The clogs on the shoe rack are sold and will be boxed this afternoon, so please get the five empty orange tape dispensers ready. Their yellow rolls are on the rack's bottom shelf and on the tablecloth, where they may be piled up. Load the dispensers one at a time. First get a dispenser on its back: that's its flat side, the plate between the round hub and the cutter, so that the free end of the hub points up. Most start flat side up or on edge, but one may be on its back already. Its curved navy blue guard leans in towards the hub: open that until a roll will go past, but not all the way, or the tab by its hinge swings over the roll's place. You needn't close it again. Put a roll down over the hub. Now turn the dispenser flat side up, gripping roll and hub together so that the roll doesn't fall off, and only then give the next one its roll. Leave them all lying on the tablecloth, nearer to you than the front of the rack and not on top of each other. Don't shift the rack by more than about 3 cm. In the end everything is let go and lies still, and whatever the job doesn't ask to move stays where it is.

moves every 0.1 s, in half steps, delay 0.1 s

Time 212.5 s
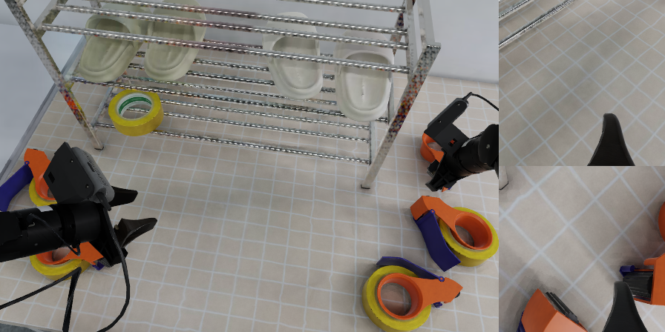C556 R601662364504589546581470550043 L462631319562562548560503420051

R528500607524554546500 L497524496490500502500
R519500584520542537500 L497524496490500502500
R513500565514532528500 L496524499490500502500
R509496543510522518500 L495524497490500502500
R508492529509516512500 L497524496490500502500
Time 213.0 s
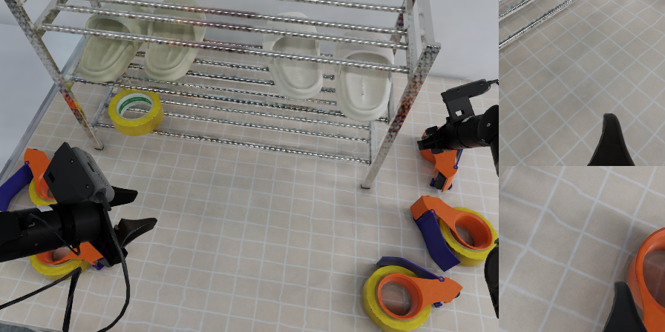C556 R604665381499583555596486523043 L462631319562562548560503420051

R505492513506508507500 L497524496490502502500
R506488507505504505500 L497524496490500502500
R505486505 L497524496490500502500
R507484505 L496524499490500502500
R507486503 L495524497491500504500
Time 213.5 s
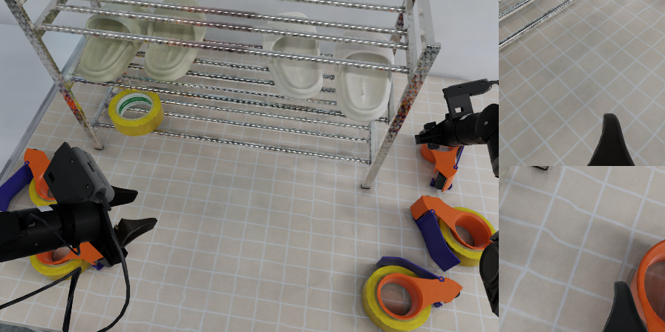C556 R604666383498583556598490518043 L462631319562562548560503420051

R509486502 L495524497490500502500
R509486502 L495524497490500502500
R509486502 L495524497491500504500
R509486502 L497524496491500504500
R509486502 L496524499490500502500
R509486502 L495524497490500502500
R509486502 L497524496491502504500
R507488503 L497524496491502504500
R505488503 L495524497491500504500
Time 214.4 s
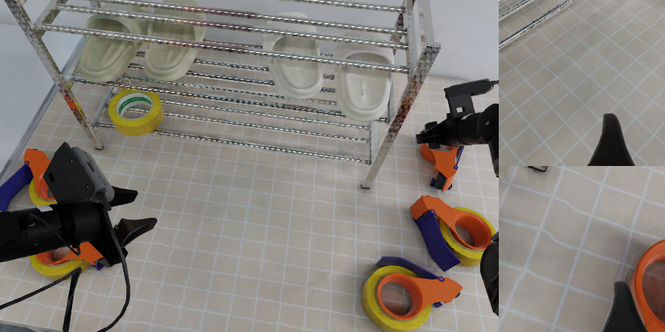C556 R605666383498582557598490517043 L462631319562562548560502420051

R502490502 L495524497491500504500
R500490502 L495524497491500504500
R500490502 L495524497490502502500
R500492502 L495524497490502502500
R500492502 L497522496493502504500
R500492502 L498522498493500504500
R500490502 L496522499493500504500
R500492502 L496522499493500504500
R500492502 L496522499493500504500
R500492502 L496522499493500504500
R500492502 L496522499493500504500
R500492502 L496522499493500504500
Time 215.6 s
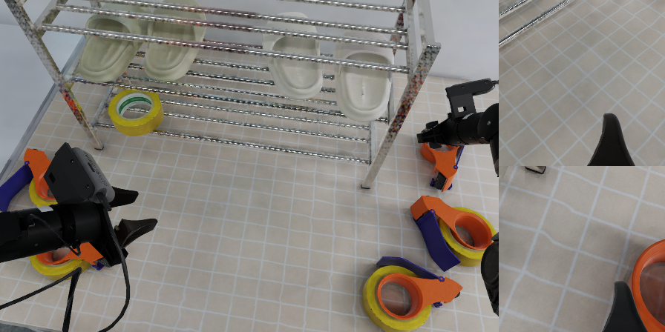C556 R605665383498582557598490517043 L462631319562562548560502420051

R500492502 L496518499494500501500
R500492502 L496512501
R500494500 L496506501
R500496500 L498504502
hold
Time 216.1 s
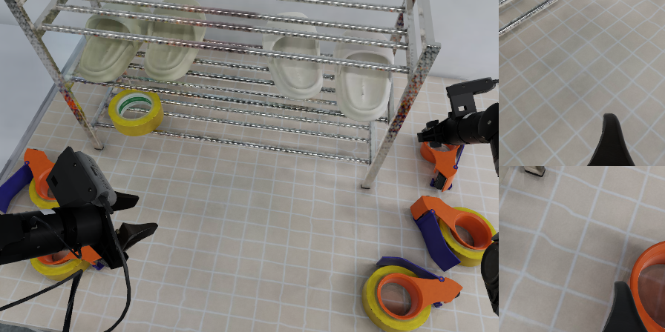C556 R605665383498582558598490517043 L462633318562563546559501420051

hold
hold
hold
hold
hold
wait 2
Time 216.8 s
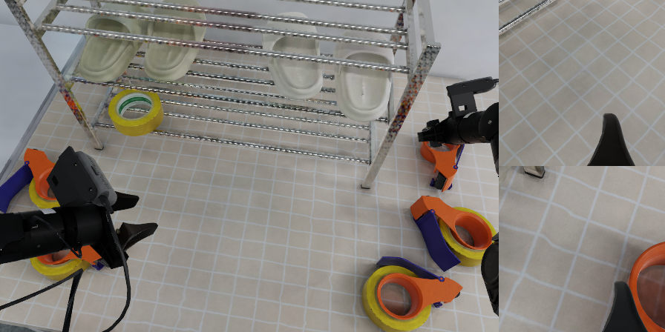C556 R605664383498582558598490517043 L461633318562564546559501419051

hold
R501514504 L513500495498504498484
R500528508498498498500 L529504490495510495484
R501548516 L553508479490518490493
R500568520497496496500 L571510469487524484500
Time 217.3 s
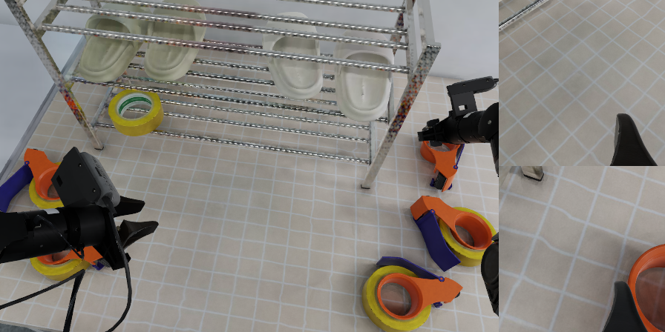C556 R605666385499581558598490517043 L465634317565564541555498416036

R500572520 L597514457481534479500
R500566518 L614516450479540476500
R499554513 L617516445479542476500
R498542511 L615514446481542475500
R498534509 L595510456484534481500
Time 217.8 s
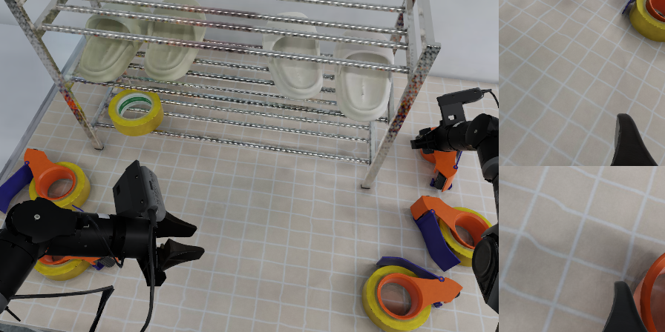C556 R606676387499581558598489517043 L487639306582557509527477407036

R497532507 L576506464489526484500
R497530507498498498460 L554502475494518489500
R497526505498498498460 L541498481496514491500
R497520505498498500473 L530498488496510493500
R496516503498498498490 L523496491499508494500
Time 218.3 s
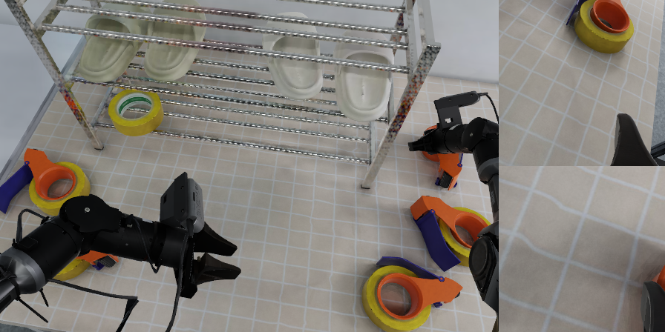C556 R607679388499581558598489517011 L498641301586551495513469406036

R496518501498498498490 L515494495501504496500
R496518499498498500490 L510492498
R503490495500498498490 L506492499
R511462492500500498490 L506492499
R511434475496502499490 L506492499
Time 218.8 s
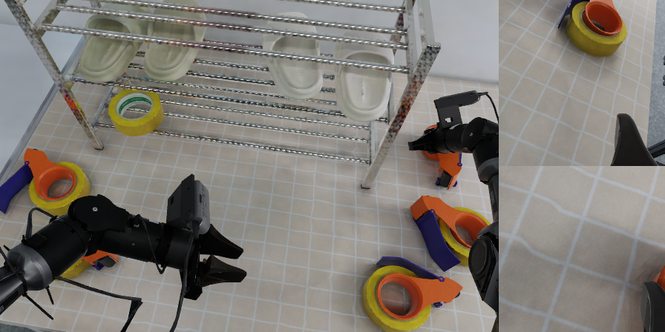C556 R606678388499581558598489517011 L499641301586550493511468406036

R516406458494504501490 L504492499
R496392431490512512490 L504492499
R474392412486516521490 L504492499
R439416394478520533490 L504492499
R415440387474522540490 L504492499
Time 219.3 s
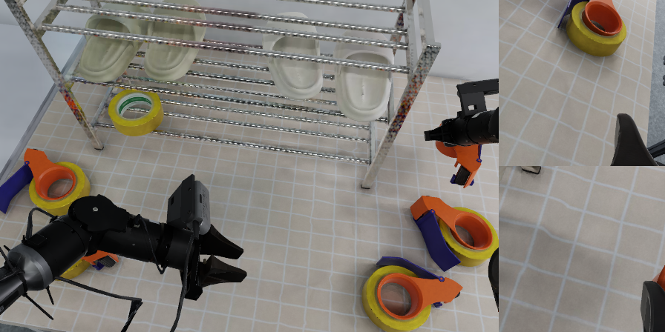C556 R604658376496584554600499509011 L499641301586550493511468406036

R395462387472522544490 L504492499
R379472390473522548490 L504494499
R368478396474522550490 L502494502
R363482402472522553490 L502494502
R362484404471524555490 L502496502
